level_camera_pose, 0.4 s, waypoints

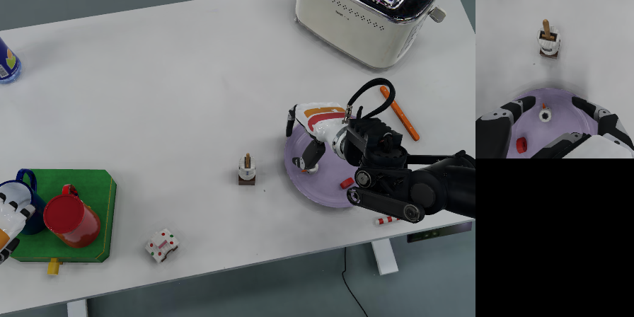R 98 846 363, -38 92 -8, -19 0 98, 44, tips -7 99 205, -9 165 210, -16 119 145, -37 124 145, -55 128 144. L -337 765 187, -3 97 25, 51 -20 83, 33, tips -16 117 185, -11 178 186, 1 134 131, 21 141 129, 39 150 128. Camera 948, 0 93 37, 100 0 0
R524712341462592492481500598044t500500500i500500500m500500500r500500500l500500500 L416691297497597525551480583033t500500500i500500500m500500500r500500500l500500500

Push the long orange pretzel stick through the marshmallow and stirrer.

R537714344460592501505501600043t500501500i500499500 L416691297497597525552480583038t500502500i500498500
